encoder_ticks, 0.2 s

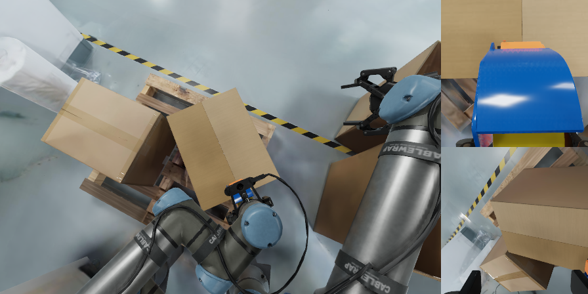R joints -109 -108 -67 -99 133 42, 590 -356 814, 17 65 -74, -85 -28 -44, 87. L joints -125 -87 -114 -68 93 -66, 299 -152 605, 7 4 -100, 51 -86 0, 70. Camera 335 -105 1322, 21 9 -97, 13 -99 -6
803,817,1281,918,3565,2525,87,628,1061,749,1270,3109,1299,70

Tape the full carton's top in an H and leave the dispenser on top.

803,817,1281,918,3565,2525,87,638,1053,758,1268,3106,1289,30
